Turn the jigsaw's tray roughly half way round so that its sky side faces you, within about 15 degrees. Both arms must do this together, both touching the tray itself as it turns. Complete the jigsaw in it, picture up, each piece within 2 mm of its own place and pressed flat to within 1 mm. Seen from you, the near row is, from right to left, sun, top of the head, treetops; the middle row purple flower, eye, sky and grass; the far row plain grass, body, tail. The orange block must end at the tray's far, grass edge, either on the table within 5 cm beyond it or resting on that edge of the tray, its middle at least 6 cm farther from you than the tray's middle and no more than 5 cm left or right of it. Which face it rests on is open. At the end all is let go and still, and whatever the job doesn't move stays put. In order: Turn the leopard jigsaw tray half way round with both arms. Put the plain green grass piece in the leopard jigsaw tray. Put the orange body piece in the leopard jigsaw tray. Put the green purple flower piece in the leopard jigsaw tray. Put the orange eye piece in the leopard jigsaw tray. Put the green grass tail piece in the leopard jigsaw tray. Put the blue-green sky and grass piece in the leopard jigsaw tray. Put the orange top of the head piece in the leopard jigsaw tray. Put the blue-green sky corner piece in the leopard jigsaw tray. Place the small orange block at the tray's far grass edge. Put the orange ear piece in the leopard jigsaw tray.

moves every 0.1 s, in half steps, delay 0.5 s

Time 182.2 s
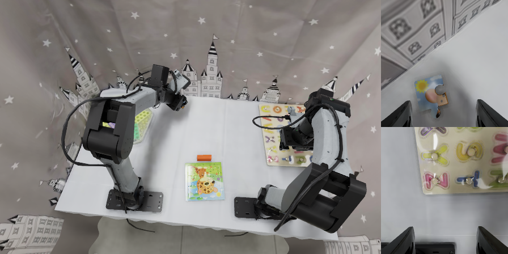C561 R583675321502600498600498495054 L487692384542578546575498434055

L484538498495486507500
L485536493493488507500
L487538491493490509500
L487538491493492509500
L487538491493492509500
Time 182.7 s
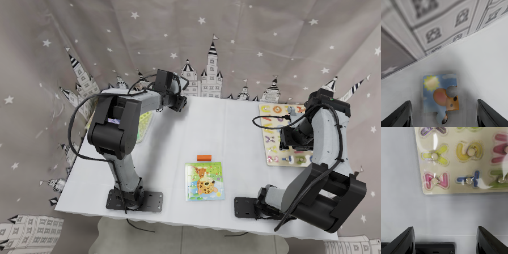C561 R583675321502600498600498495054 L486696386535578551584498446055

L489532491493494507500
L491520495496496504500
L496506498
hold
hold
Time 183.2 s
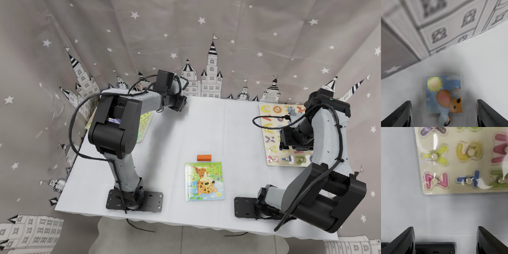C561 R583675321502600498600498495054 L485698386533579552585499448055

hold
hold
L504506502
L506512503
L508518503
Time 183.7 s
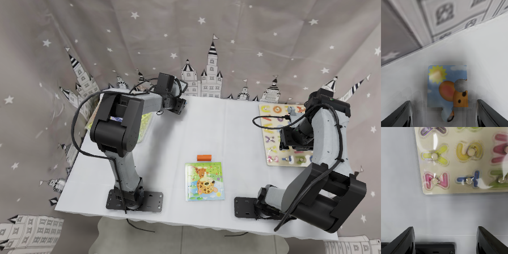C561 R583675321502600498600498495054 L484701386530581551587500450055

L508522503
L504520502
L502516502
L500510502
L500508502
L500506502
L500508502
